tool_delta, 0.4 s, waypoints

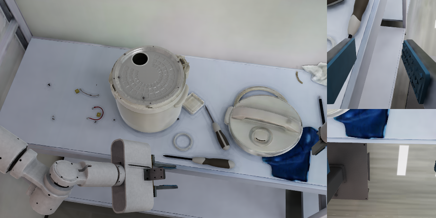R 405 771 292, -2 100 3, 99 2 -13, 94. L 20 895 272, 68 71 19, 7 20 -98, 41. Camera 983, 0 88 47, 100 0 0

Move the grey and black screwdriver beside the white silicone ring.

done
